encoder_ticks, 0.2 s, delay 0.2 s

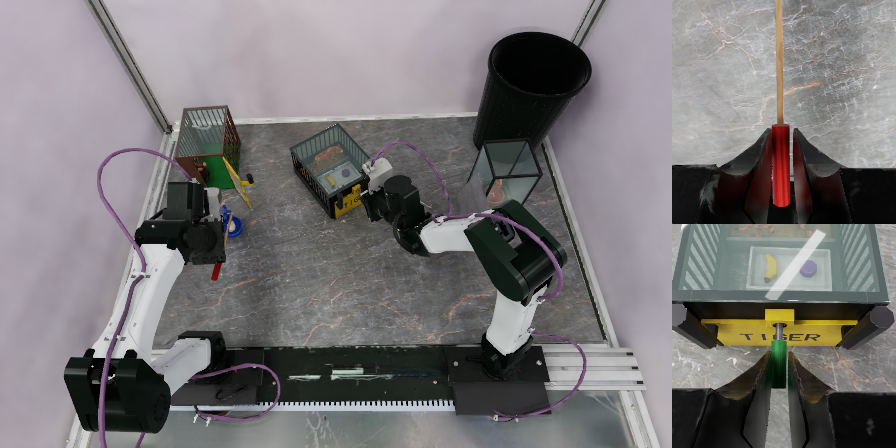R joints 35 105 46 37 2 0, 398 -36 94, 78 51 -35, 55 -84 1, 11. L joints -2 60 49 -53 0 -3, 216 297 143, 45 -1 -90, 2 -100 2, 14. Camera -176 1 949, 50 4 -86, 0 -100 -4
2442,3246,2575,2471,2067,2048,11,2026,2728,2610,1443,2044,2011,14

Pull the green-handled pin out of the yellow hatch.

2441,3144,2524,2325,2062,2049,0,2023,2727,2618,1424,2028,1995,0
